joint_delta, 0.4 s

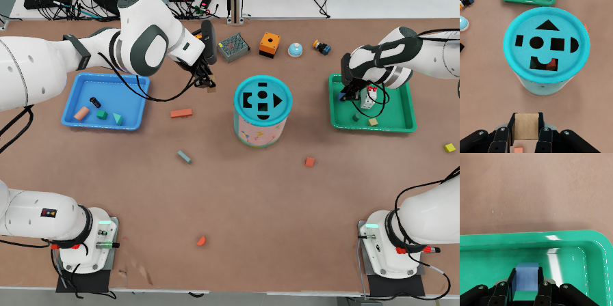R joints -1 23 7 -128 21 152 -97, 543 -443 31, 2 21 -98, 100 -10 0, 29. L joints -5 1 -38 -123 -23 139 59, 436 85 286, 5 -40 -91, -100 -9 -2, 30. Camera -98 3 1024, 36 2 -93, 1 -100 -2

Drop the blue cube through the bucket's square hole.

R500497501494501502499471 L445595478600590496411470
